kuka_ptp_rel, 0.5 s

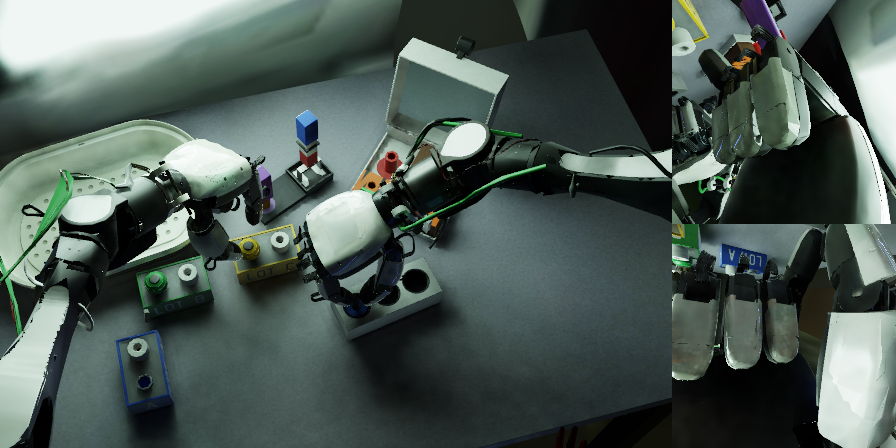R joints -24 -81 87 -94 47 18, 383 -13 50, -69 19 -69, -26 -97 -2, 6, tips 42 89 65, 45 57 69, 24 75 5, 38 73 -10, 51 70 -25. L joints 27 -77 100 86 -36 -28, 506 97 80, -50 -50 -70, 71 -71 0, 38, tips 34 -100 76, 37 -37 79, 22 -73 12, 37 -72 -1, 51 -71 -14. Camera -18 164 1008, 46 -17 -87, -35 -94 0

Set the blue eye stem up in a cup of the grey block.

R: PTP_REL {A1 -0.04, A2 -0.25, A3 0.62, A4 0.11, A5 0.50, A6 -0.29}
R: GRIP(23.9)
R: SET_thumb({thumb_x -0.2, thumb_y 5.8, thumb_z 1.9})
R: SET_index({index_x 0.4, index_y -4.5, index_z 1.8})
L: GRIP(44.0)
